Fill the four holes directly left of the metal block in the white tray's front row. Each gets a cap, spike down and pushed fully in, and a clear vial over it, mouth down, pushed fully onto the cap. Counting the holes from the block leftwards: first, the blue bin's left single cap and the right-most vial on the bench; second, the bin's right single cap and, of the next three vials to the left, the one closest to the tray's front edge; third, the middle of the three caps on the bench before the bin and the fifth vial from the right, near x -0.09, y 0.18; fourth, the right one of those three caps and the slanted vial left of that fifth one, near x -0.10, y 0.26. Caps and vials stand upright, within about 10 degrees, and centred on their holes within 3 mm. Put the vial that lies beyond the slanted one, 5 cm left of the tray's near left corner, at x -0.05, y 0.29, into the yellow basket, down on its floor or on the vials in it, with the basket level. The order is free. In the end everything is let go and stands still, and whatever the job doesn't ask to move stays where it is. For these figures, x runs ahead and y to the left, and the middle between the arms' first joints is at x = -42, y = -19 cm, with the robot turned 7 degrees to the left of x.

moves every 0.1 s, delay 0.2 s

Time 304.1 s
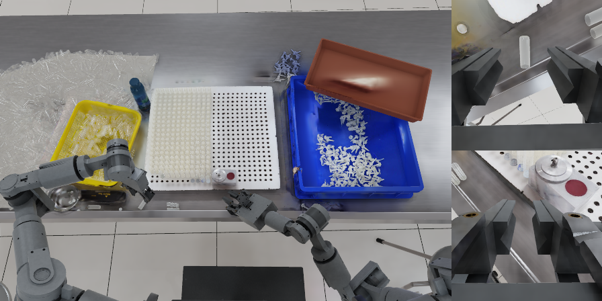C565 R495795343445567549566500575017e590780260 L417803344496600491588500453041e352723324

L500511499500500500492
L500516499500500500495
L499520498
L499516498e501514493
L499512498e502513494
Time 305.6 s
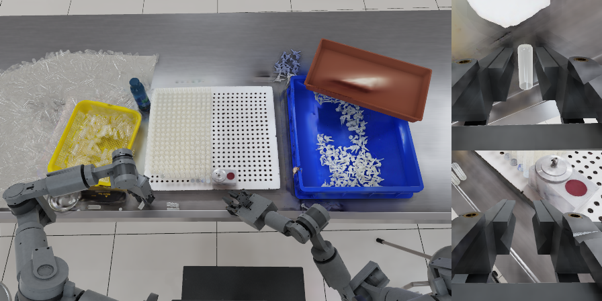C565 R495795343445567549566500575017e590780260 L416817343496600491588500453021e352730320

L500500500500500500487
L500500500500500500487
L500500500500500500487
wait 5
L500490500
L501480501
L501465503
L501453504
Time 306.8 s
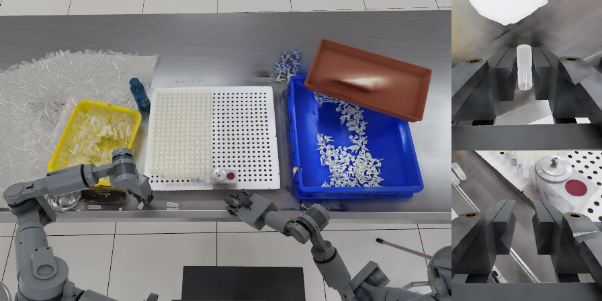C565 R495795343445567549566500575017e590780260 L417813343496600491588500453013e353729321

L505454505
L509459504e513493513
L512473506508502494490e495502496
L514486507516504488490
L518492515514506479490
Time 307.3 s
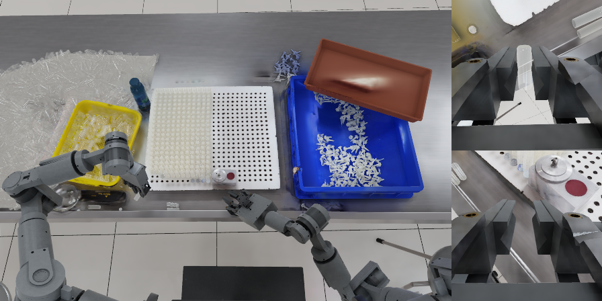C565 R495795343445567549566500575017e590780260 L421792346500600497588498452013e351723322

L525493523511508472490
L527495527505510471490
L530496529500515472490e488520474
L532495529498517472490e507526492
L534495526497520472490
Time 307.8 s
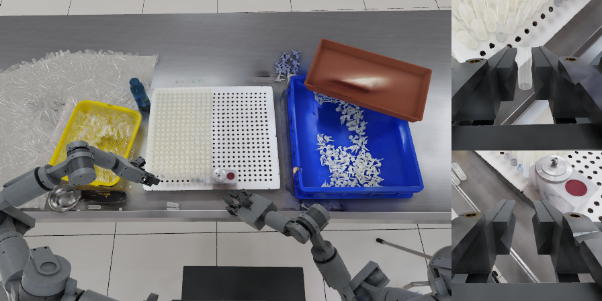C565 R495795343445567549566500575017e590780260 L434787359547588508567470432013e338728308

L533494520502520472490
L533492513507520471490
L527493498515515472490
L522493487521508472490
L515496478524497477490
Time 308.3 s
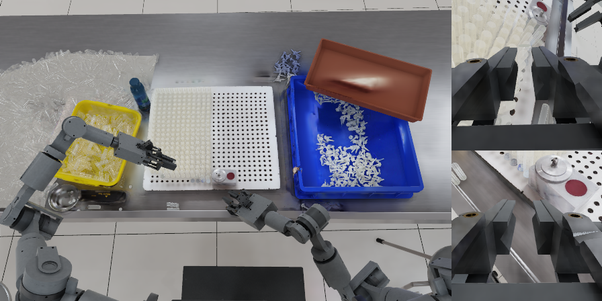C565 R495795343445567549566500575017e590780260 L451784367585552491515460410013e347744302

L512497472525488481490
L507500471523481486490e500542393
L506501473519476489490e516537386
L506501479516473493490
L506502484512470494490
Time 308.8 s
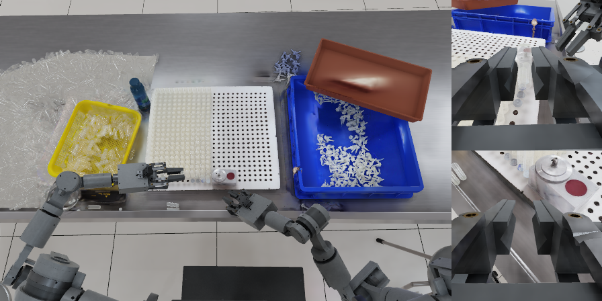C565 R495795343445567549566500575017e590780260 L457780356594519530530502405013e351764261

L504502490510473495490
L504504495506475496490
L505507500503483497490
L507508503501492498490e532504483
L505510507500497499490
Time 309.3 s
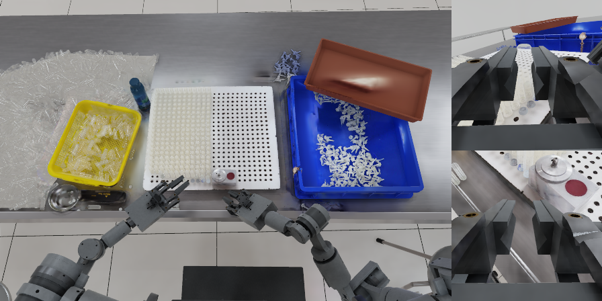C565 R495795343445567549566500575017e590780260 L461782351571503570569513429013e372772221

L504513508
L503514508
L502515508
L502515509e502505510
L502514509e501505511
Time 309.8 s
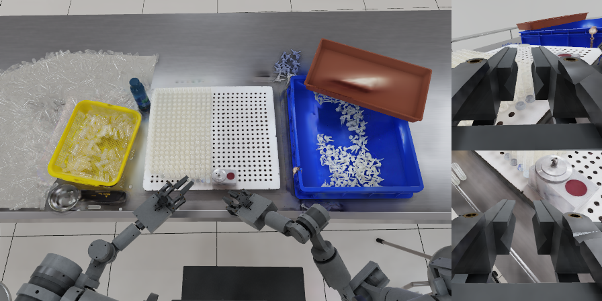C565 R495795343445567549566500575017e590780260 L462789355569503572571513431013e381775220

L501513508
L501511506
L501505503
hold
hold
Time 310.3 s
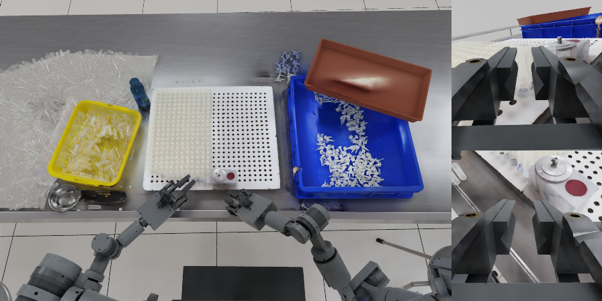C565 R495795343445567549566500575017e590780260 L463796359569504572571513431013e383777224

hold
L500501501
L500502503
L500503503
L500504501
L500504501e494500503
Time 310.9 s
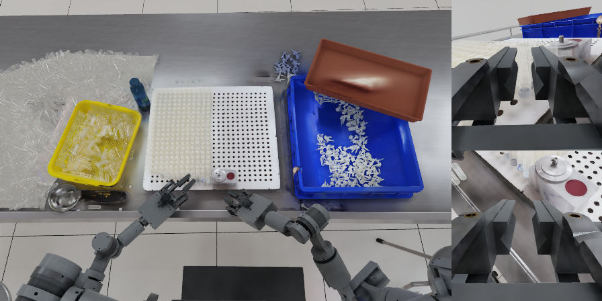C565 R495795343445567549566500575017e590780260 L463796360569503572571513431013e384777225

L500504502e492500505
L500503502
L500501502
L500501502
L500502501
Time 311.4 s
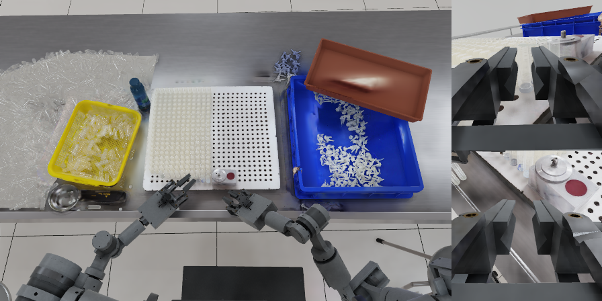C565 R495795343445567549566500575017e590780260 L462798360569503572571513431013e383777226

L500503500
L501504499e495499502
L500502500e494499502
hold
hold
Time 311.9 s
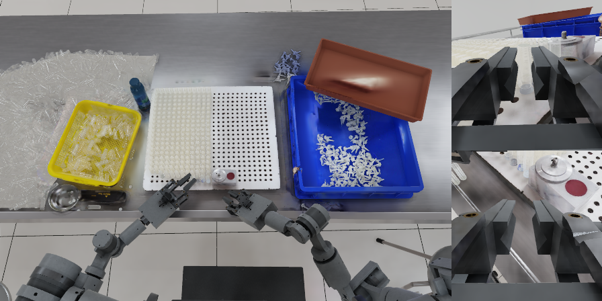C565 R495795343445567549566500575017e590780260 L463798361569502572571513431013e382777227

hold
L500500500
L500499500
L499500500
L498500499
L499500499
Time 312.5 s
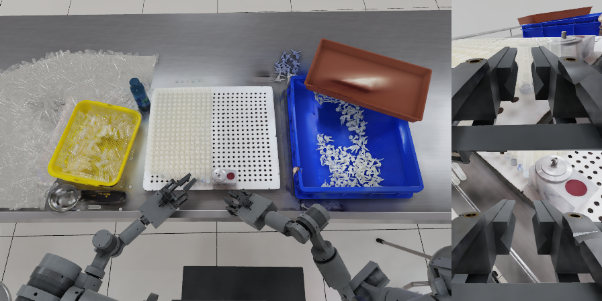C565 R495795343445567549566500575017e590780260 L463798361569502572571513431013e382777227

L500501500
L501502500
L501502500e495499502
Le494499502
hold
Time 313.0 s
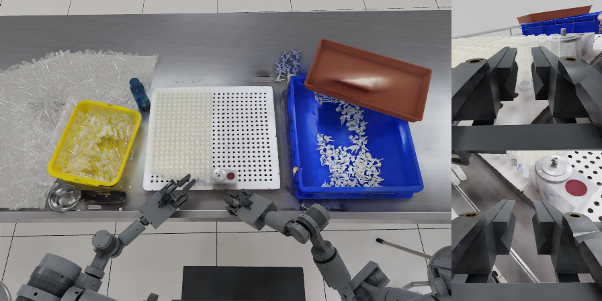C565 R495795343445567549566500575017e590780260 L463798361569502572571513431013e381777227

hold
hold
L499500500
L498500499
L499499499500500500514
L500500499500500500506
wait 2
